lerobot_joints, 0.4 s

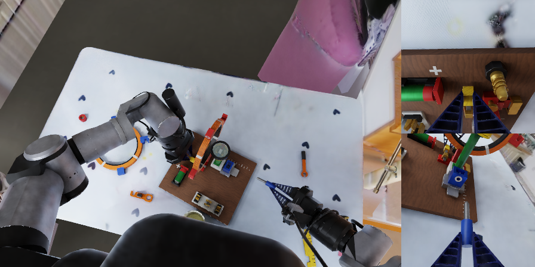R joints -42 -75 95 -92 132 35 62, 335 -203 89, 47 76 -44, 84 -24 50, 14. L joints -52 35 -52 -71 72 72 -23, 382 86 39, -7 -25 -97, 97 -26 0, 14. Camera 140 -12 915, 36 8 -93, 23 -97 0
{"right_j1.pos": -41.9, "right_j2.pos": -74.7, "right_j3.pos": 95.1, "right_j4.pos": -92.0, "right_j5.pos": 132.3, "right_j6.pos": 34.5, "right_j7.pos": 62.4, "right_grip.pos": 14, "left_j1.pos": -52.3, "left_j2.pos": 34.7, "left_j3.pos": -51.8, "left_j4.pos": -71.2, "left_j5.pos": 71.8, "left_j6.pos": 71.9, "left_j7.pos": -22.6, "left_grip.pos": 13}

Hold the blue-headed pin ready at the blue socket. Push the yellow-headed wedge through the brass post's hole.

{"right_j1.pos": -41.9, "right_j2.pos": -74.7, "right_j3.pos": 95.1, "right_j4.pos": -92.0, "right_j5.pos": 132.3, "right_j6.pos": 34.5, "right_j7.pos": 62.4, "right_grip.pos": 0, "left_j1.pos": -52.5, "left_j2.pos": 33.8, "left_j3.pos": -52.2, "left_j4.pos": -71.5, "left_j5.pos": 71.0, "left_j6.pos": 71.7, "left_j7.pos": -23.9, "left_grip.pos": 0}
